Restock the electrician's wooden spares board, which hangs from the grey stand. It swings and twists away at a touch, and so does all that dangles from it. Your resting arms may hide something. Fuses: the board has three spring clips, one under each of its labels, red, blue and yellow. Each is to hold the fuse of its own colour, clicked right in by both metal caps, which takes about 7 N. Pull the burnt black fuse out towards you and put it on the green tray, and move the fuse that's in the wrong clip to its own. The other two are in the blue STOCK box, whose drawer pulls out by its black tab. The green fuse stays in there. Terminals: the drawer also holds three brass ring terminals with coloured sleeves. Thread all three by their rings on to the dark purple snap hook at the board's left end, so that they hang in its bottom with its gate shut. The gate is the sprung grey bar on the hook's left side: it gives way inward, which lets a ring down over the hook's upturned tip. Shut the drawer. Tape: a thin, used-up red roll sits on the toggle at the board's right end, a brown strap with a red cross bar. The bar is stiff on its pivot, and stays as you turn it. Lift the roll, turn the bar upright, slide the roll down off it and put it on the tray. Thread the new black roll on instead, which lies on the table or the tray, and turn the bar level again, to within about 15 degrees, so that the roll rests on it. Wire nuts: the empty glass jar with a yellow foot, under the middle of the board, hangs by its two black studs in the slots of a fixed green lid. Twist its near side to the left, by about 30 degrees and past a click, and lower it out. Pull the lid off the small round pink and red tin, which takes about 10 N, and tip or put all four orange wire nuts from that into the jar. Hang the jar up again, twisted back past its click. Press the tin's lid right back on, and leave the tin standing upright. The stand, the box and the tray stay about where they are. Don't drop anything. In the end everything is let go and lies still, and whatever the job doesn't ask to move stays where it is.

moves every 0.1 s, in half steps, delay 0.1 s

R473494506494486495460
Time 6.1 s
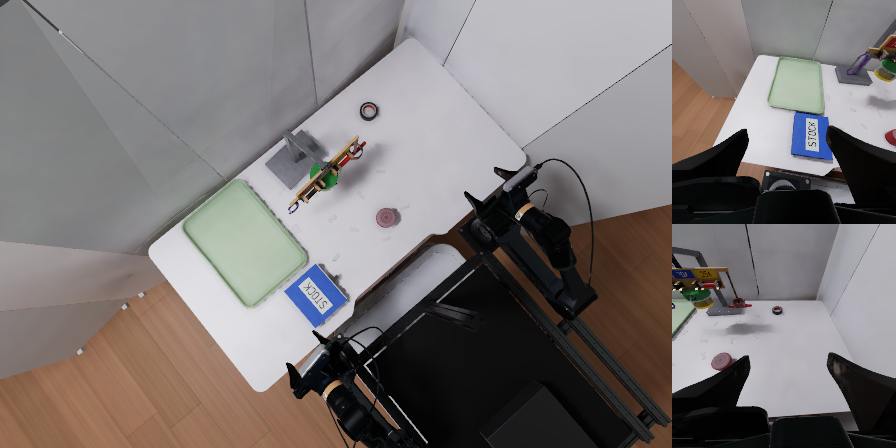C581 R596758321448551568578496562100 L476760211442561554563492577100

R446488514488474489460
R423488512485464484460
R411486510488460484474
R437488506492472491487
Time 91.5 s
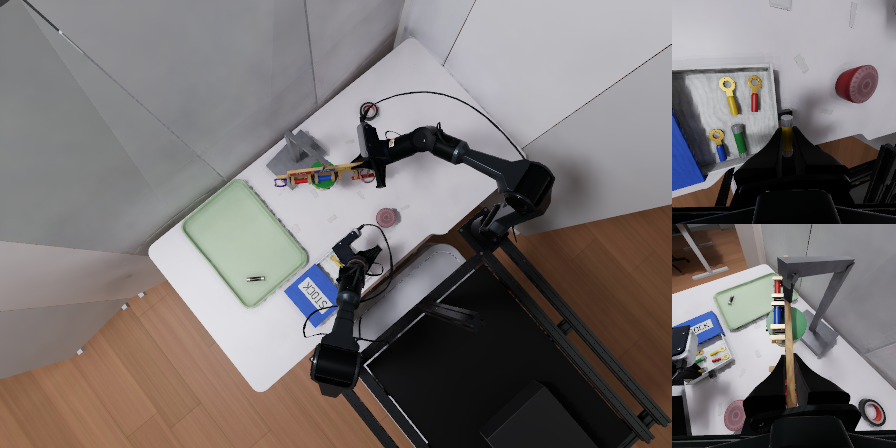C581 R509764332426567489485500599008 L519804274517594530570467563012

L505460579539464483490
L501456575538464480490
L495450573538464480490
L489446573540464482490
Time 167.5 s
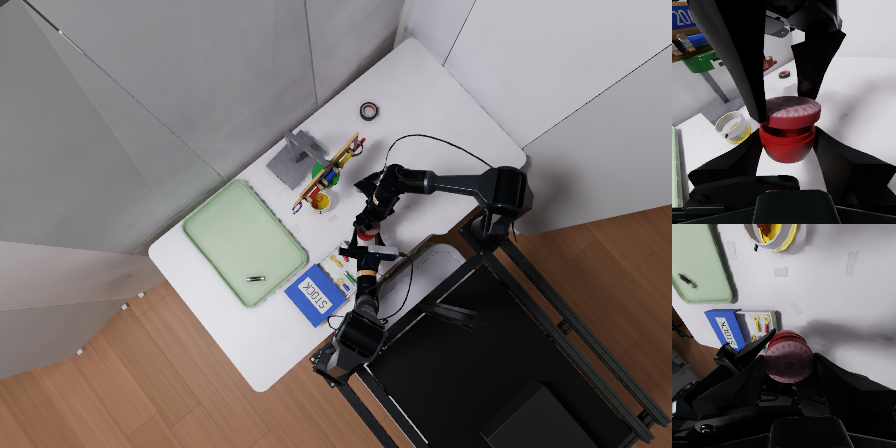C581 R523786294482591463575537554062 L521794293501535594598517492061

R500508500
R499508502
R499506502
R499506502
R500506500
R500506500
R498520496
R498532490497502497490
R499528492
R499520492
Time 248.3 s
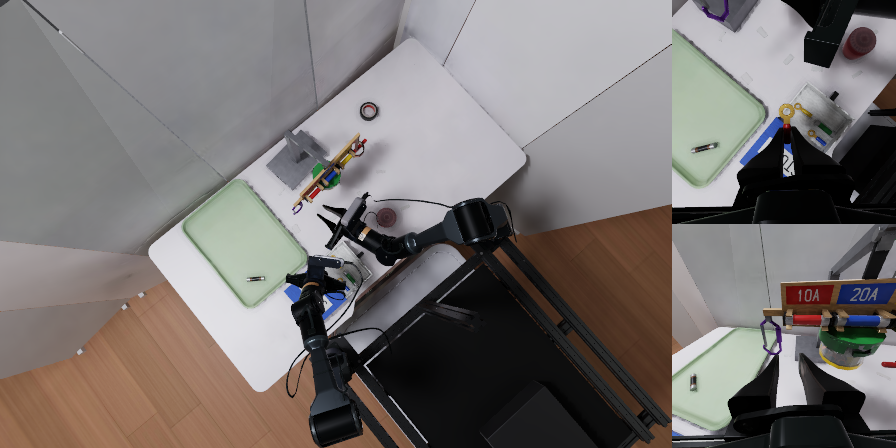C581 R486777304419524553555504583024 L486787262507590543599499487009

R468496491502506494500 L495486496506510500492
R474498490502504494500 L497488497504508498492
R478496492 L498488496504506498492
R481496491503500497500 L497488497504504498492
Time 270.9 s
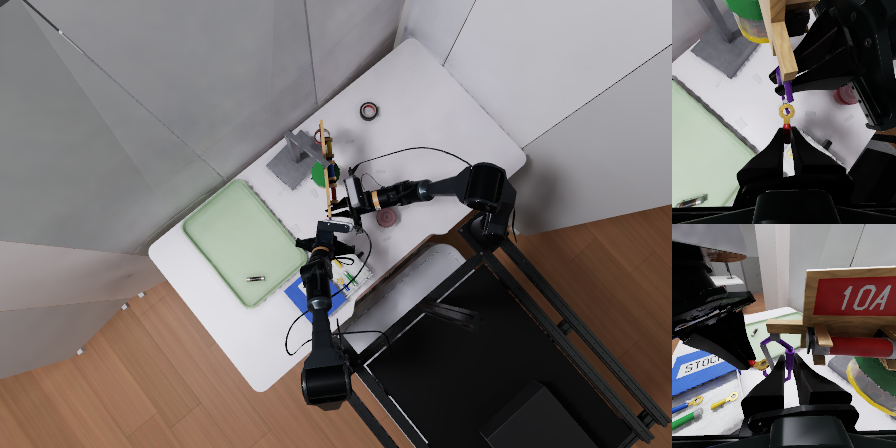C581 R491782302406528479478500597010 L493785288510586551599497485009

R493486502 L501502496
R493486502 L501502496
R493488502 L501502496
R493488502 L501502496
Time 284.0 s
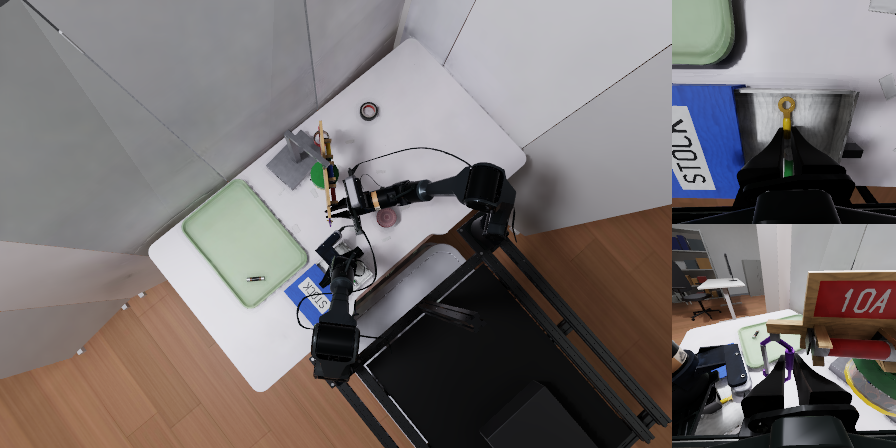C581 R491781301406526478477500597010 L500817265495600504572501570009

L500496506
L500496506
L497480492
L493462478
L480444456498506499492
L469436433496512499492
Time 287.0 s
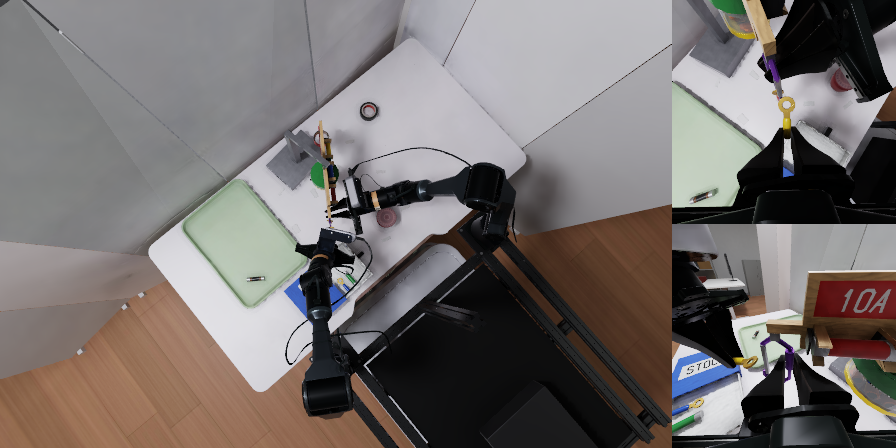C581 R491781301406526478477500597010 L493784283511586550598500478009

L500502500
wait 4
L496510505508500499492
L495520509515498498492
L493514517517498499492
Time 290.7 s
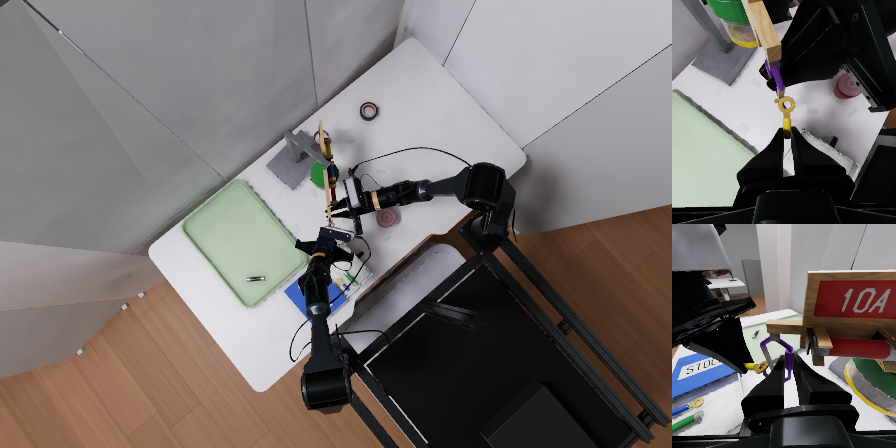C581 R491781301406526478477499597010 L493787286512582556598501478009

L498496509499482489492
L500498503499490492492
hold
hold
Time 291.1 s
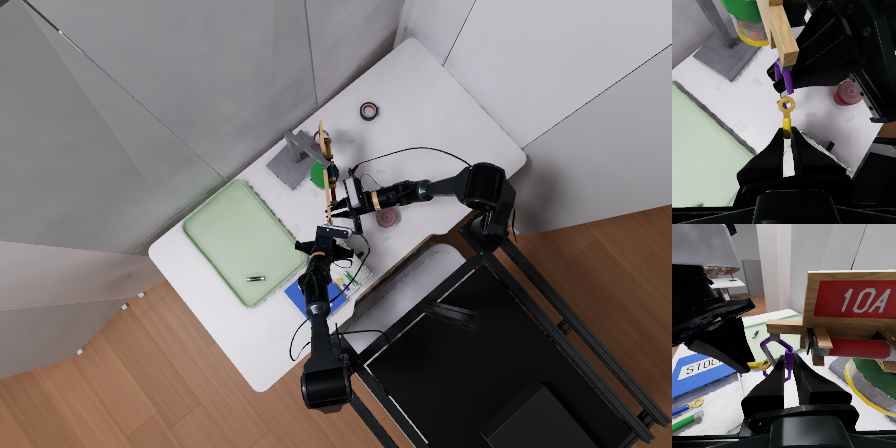C581 R491781301406526478477499597010 L493786287512582556599495486009

hold
hold
L502498501500490494492
L502498501498482487492
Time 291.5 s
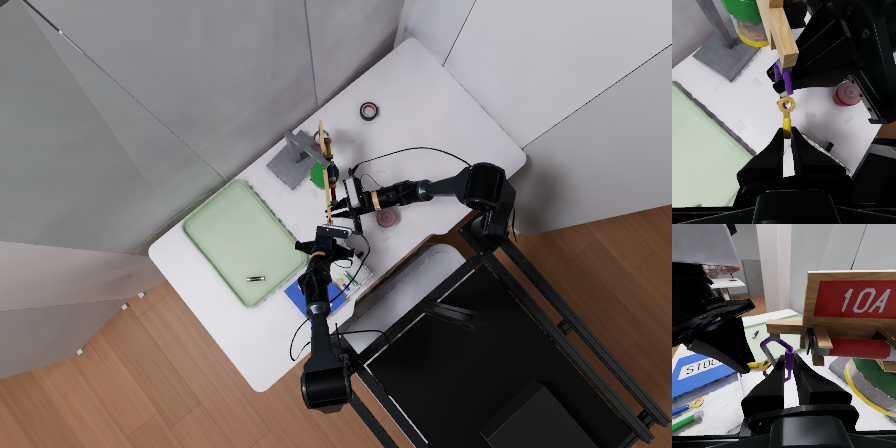C581 R491781301406526478477499597010 L493786287512582556599495486009

L500498500498486490492
L497500500500494497492
hold
hold
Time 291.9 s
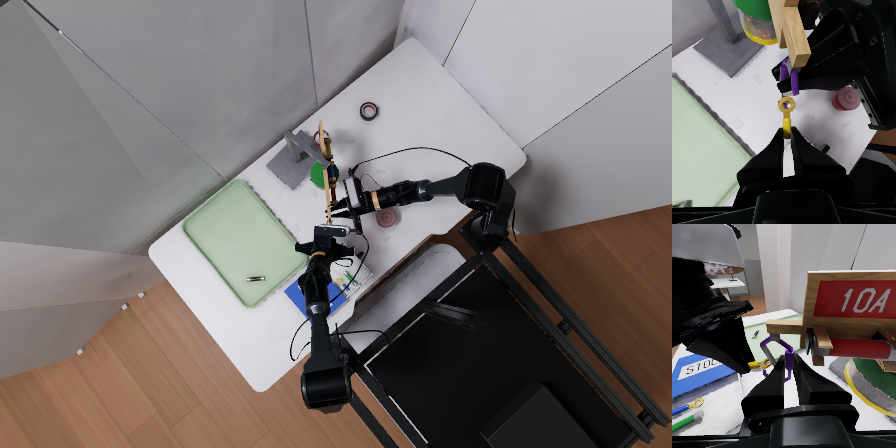C581 R491781301406526478477500597010 L493786287512582556599490492009

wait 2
L498502499500494497492
L498504496500488494492
L498512496497490495492
L500522497498492496492
L500524497
L500528497
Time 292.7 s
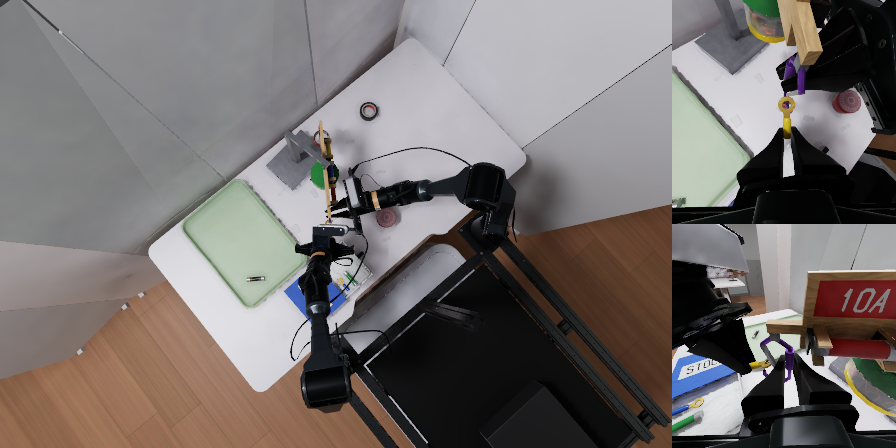C581 R491781301406526478477500597010 L493788287511581557599488498009

L502522494
L504522493
L504524490
L504524490
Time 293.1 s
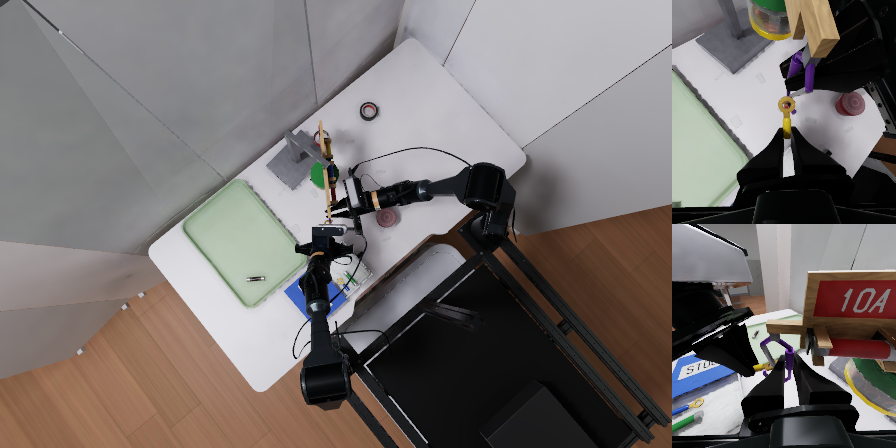C581 R491781301406526478477500597010 L492790288511581558599488498009

L505514491
L507506492
L507504492
L508504494
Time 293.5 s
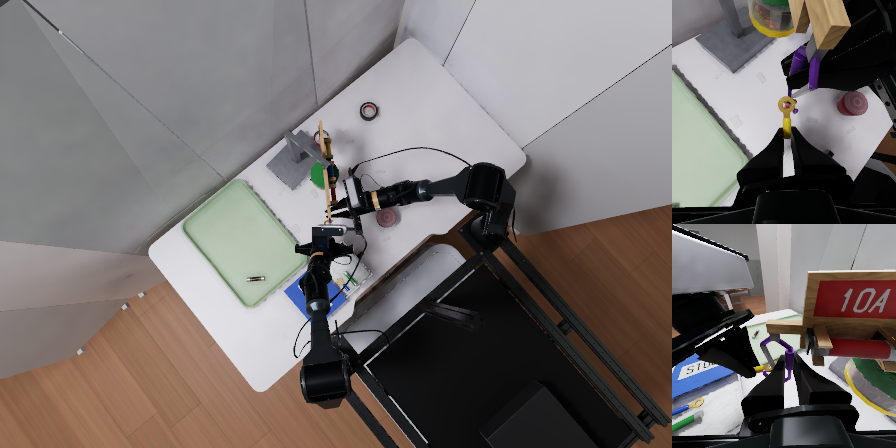C581 R491781301406526478477500597010 L492790288510581558599488499009

L508504494
L510502495498506499492
L510502495498506499492
L510502495498506499492
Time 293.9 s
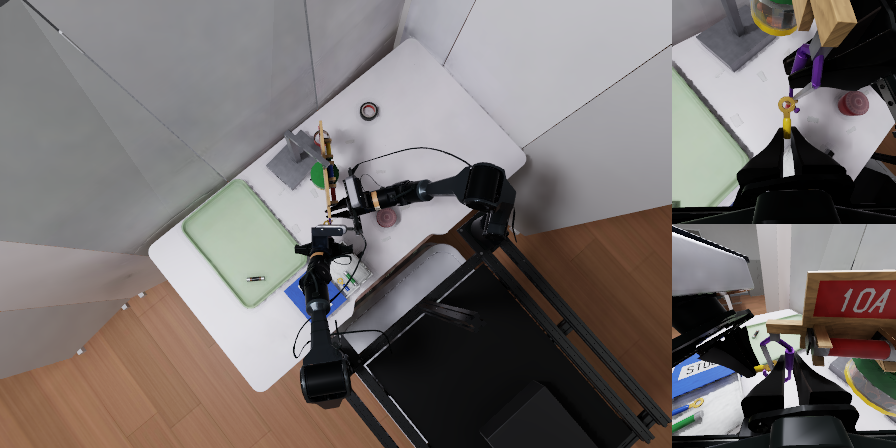C581 R491781301406526478477500597010 L492790288510581558599488499009

L510504495
L511504494
L511504494
L511504494
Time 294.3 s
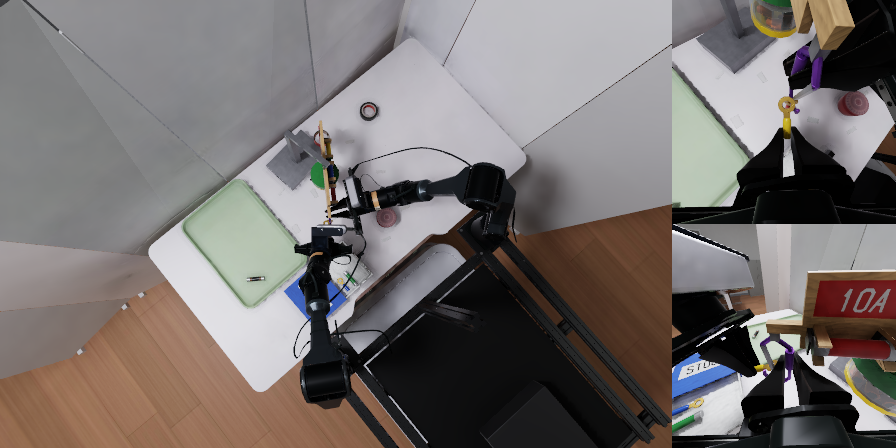C581 R491781301406526478477500597010 L492790288510581558599489499009

L511504494
L511504494
L511504494
L511504494
L510504495
L510504495
L507504495
L507504495
L507504495
L507504495
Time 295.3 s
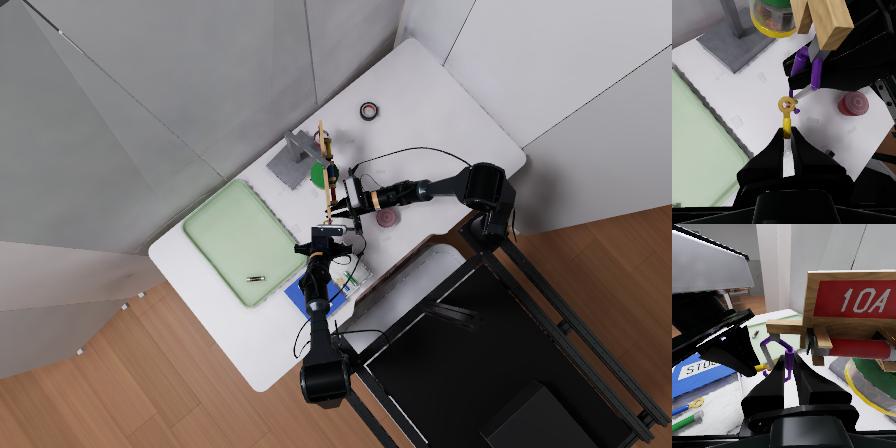C581 R491781301406526478477500597010 L492790288510581558599489498009

L504494490
L498486485
L496478480497506503492
L493472481496510507492
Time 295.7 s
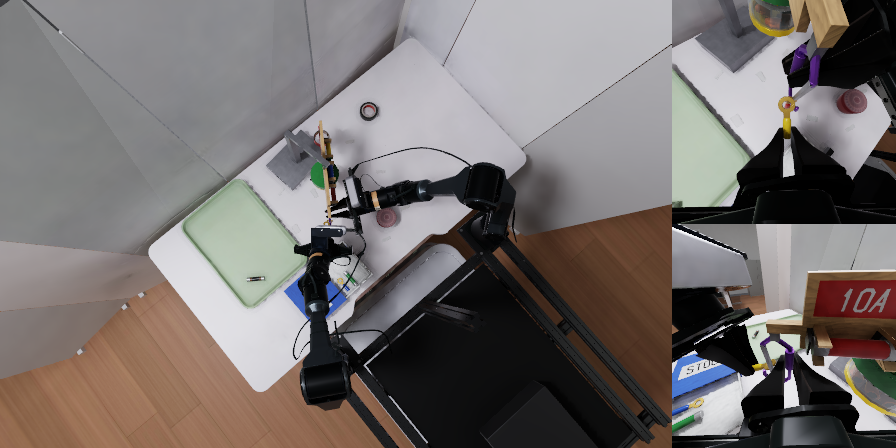C581 R491781301406526478477500597010 L492789286511581557599489497009

L493474478497516513492
L493476478495518514492
L490484481497512513492
L495490485498510511492
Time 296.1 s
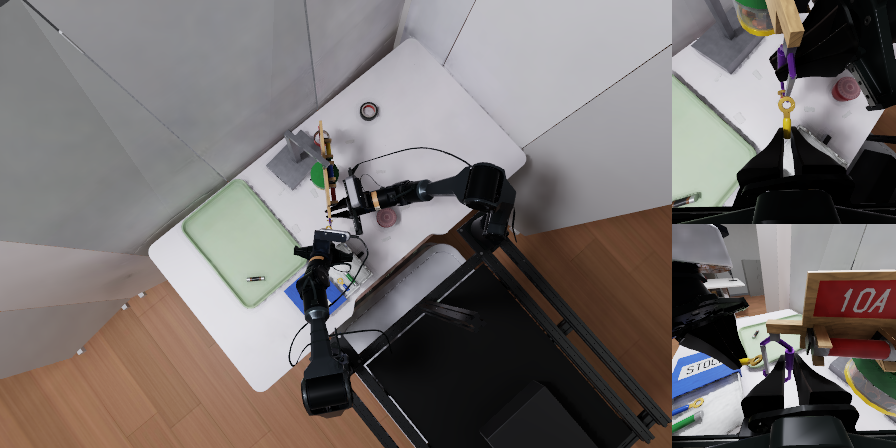C581 R491781301406526478477500597010 L492786282512584553599495485009

L499492486498510511492
L502494486498512511492
L503496487496510510492
L499502492498504506492
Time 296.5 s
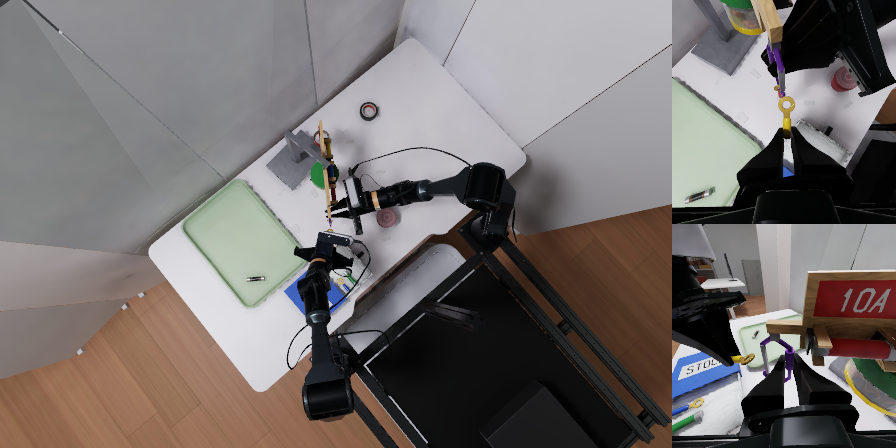C581 R491781301406526478477500597010 L493785280511585551598500478009

L494508495
L494506498
L494506498
L494506498
L494506498
L494506498
L493504499
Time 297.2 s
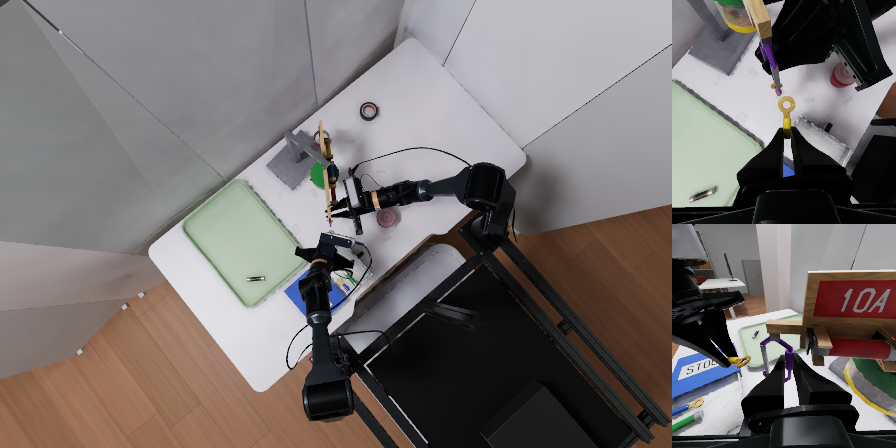C581 R491781301406526478477500597010 L493785280511586550597501477009

L494502500
L494502500
L496502499
L496502499
L496502499
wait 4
L497502513
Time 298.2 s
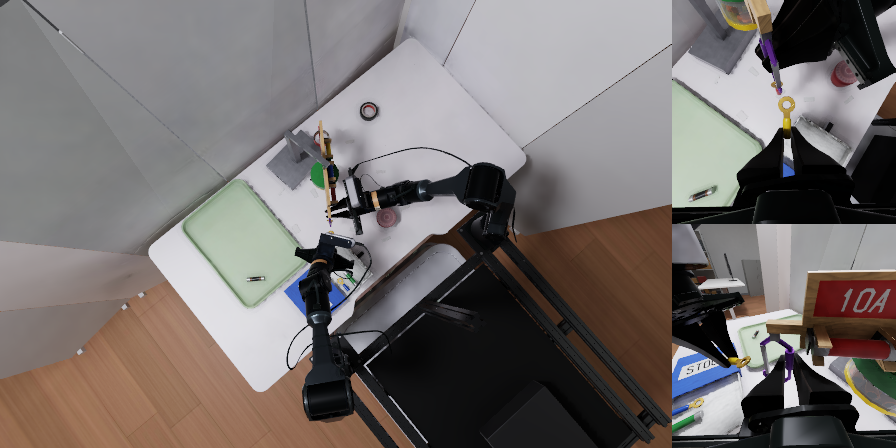C581 R491781301406526478477500597010 L493786280511586551597501478009

L496502523503500500492
L496504526
L496500529
L496496529
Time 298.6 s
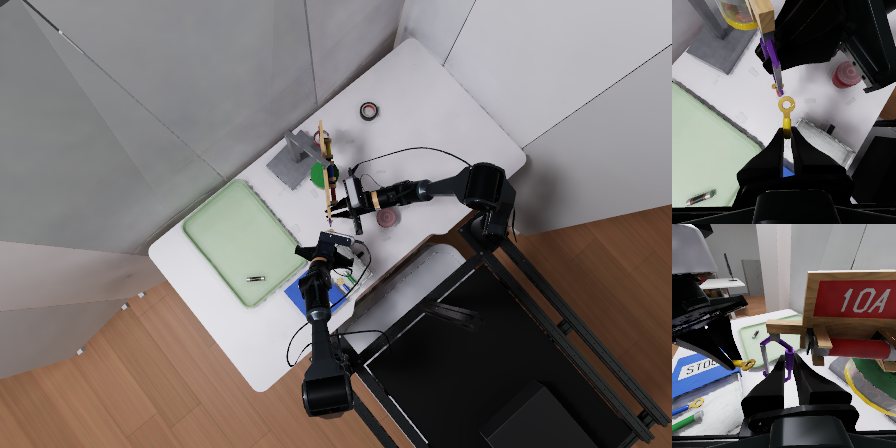C581 R491781301406526478477500597010 L493787281511586551597501478009

L499496523
L496496520
L494496519
L497498519
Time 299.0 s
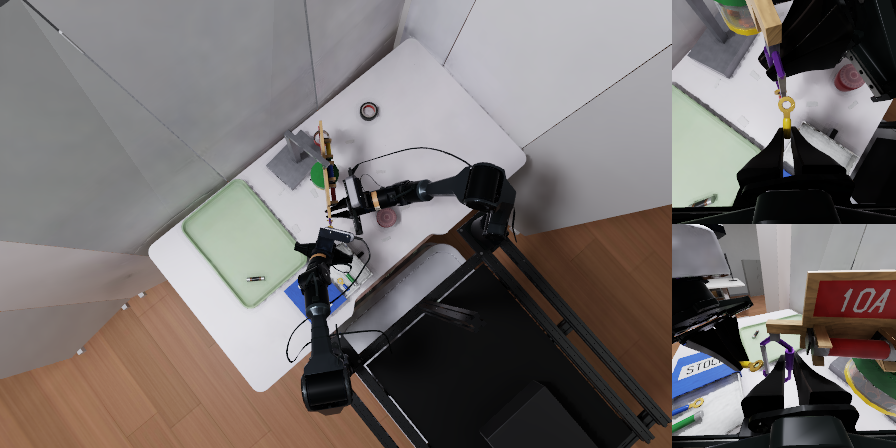C581 R491781301406526478477500597010 L492787284511585551597501478009

L501500517498502499492
L499496513
L498492511503500500492
L499492507
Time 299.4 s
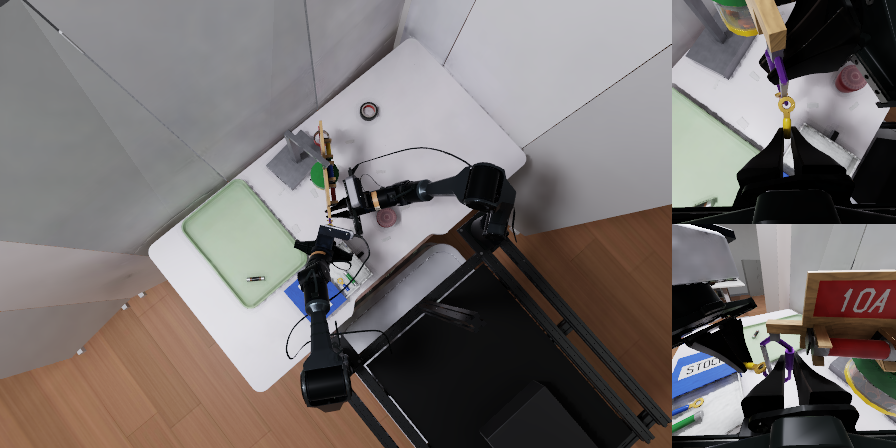C581 R491781301406526478477500597010 L492788285511586550597500477009

L499492507
L499492507
L499494507
L498494509
L498492509
L496492507
L496494507
L498494509
L498492509
L499494507
L498494509
L496492507
L496494507
L498494509
L498494509
L498494509
L496494507
L498494509
L498498509
L498502509
L498506509
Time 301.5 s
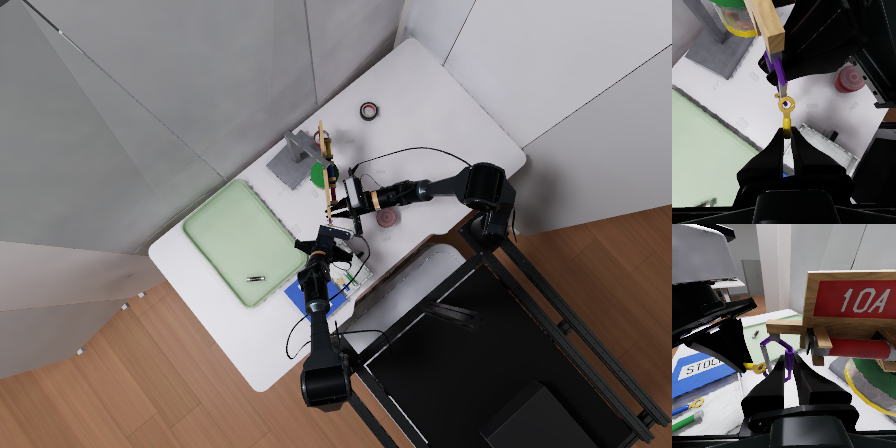C581 R491781301406526478477500597010 L493788285512585551597500477009

L496508507
L498512506
L498516506
L498518506
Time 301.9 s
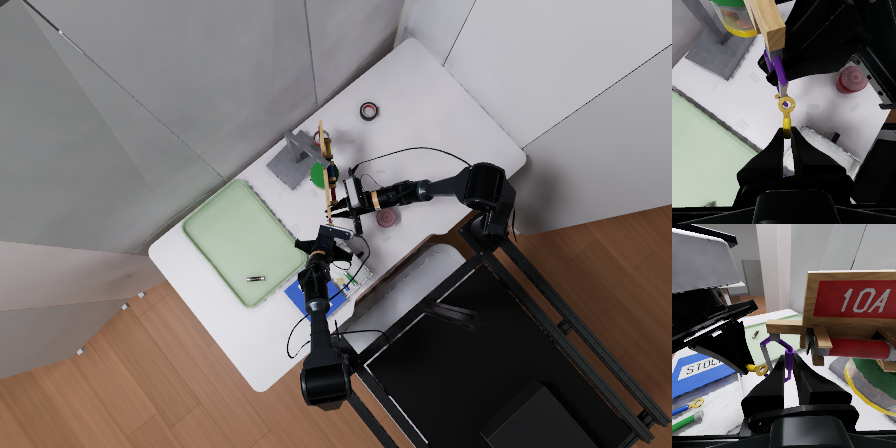C581 R491781301406526478477500597010 L493789286512585551597501477009

L498518506
L498512506
L499506504
L499504504
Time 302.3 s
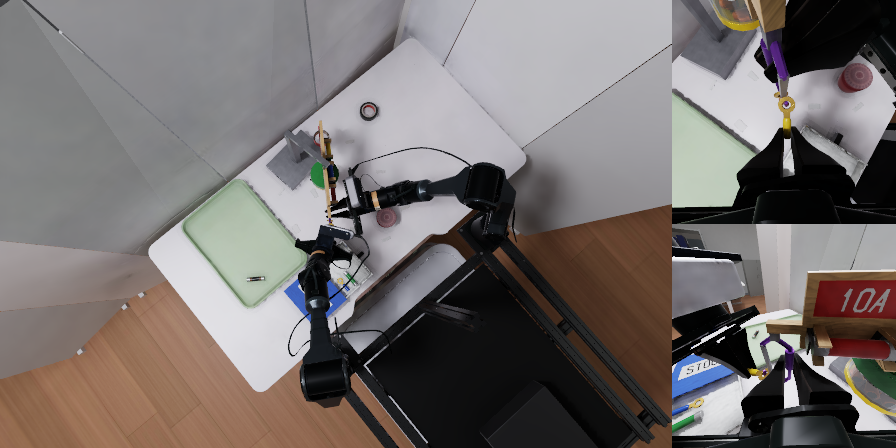C581 R491781301406526478477500597010 L492791286511585551597501477009

hold
hold
hold
hold
hold
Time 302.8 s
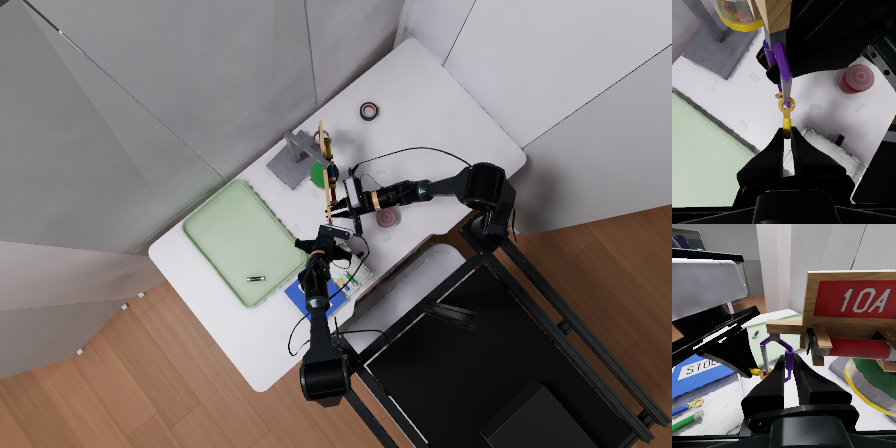C581 R491781301406526478477500597010 L492792286511585552597501477009

hold
hold
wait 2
L500498494497500500514
L501496487497500500512
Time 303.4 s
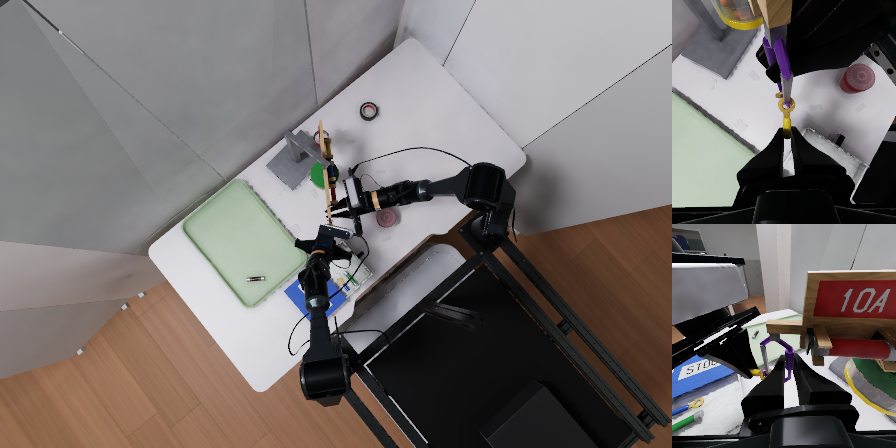C581 R491781301406526478477500597010 L492792286511585551597501478010

L495492472498500499508
L493488457
L493490432494496498500
L494494415490490496500
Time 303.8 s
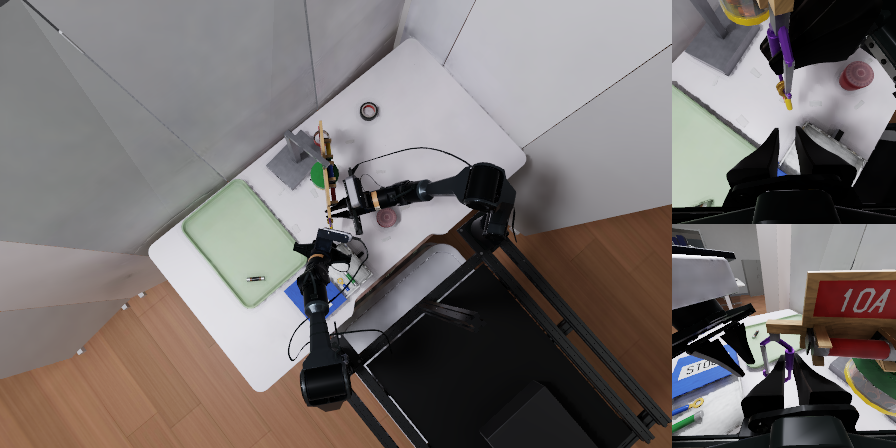C581 R491781301406526478477500597010 L491790281511585552598501479020

L497498431490488496500
L510510440484480497500
L523518446478472494500
L530530444473464495500
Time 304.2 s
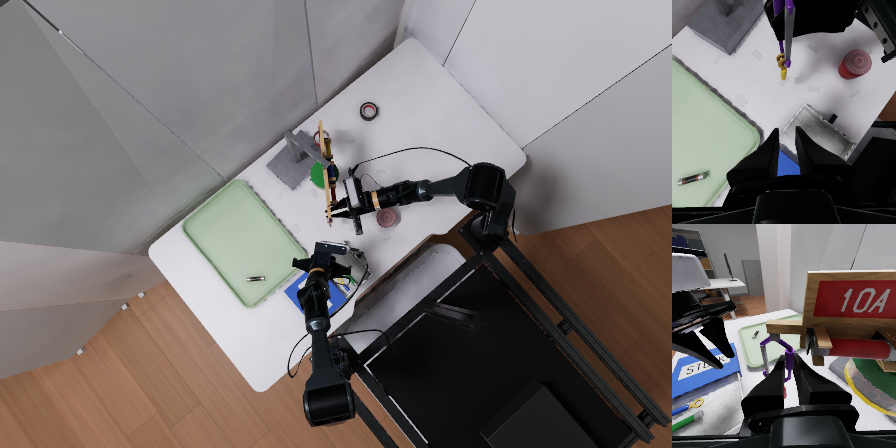C581 R491781301406526478477500597010 L491790273508588548599498488020

L529538443468460494500
L523538443468458494500
L523536443470456495500
L523536443470456495500
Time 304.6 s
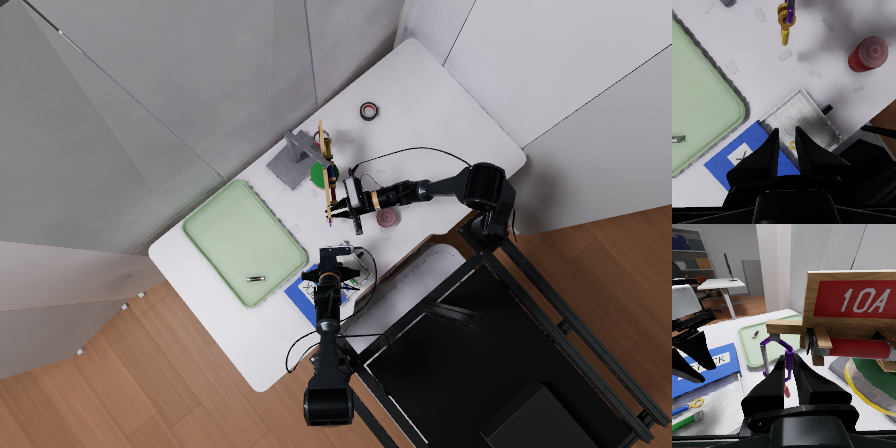C581 R491781301406526478477500597010 L497796264502594534599493514020

L524536442470454495500
L522536442469456496500
L522534442469456496500
L522532442469456496500
